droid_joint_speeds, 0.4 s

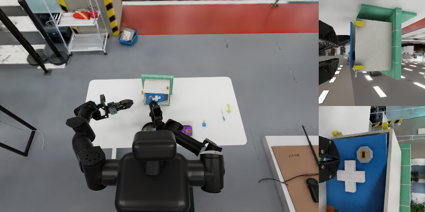R joints -27 -20 61 -92 -41 10 -43, 557 37 89, 92 23 -31, 25 -97 1, 0. L joints -59 36 -73 -29 103 60 -70, 526 178 141, 34 -94 0, 1 0 100, 23. Camera -122 -30 1256, 49 1 -87, 1 -100 -1

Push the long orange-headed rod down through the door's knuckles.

[-0.05, 0.26, -0.05, 0.27, 0.04, -0.04, -0.15, 1.00, 0.00, 0.00, 0.00, 0.00, 0.00, 0.00, 0.00, 0.75]
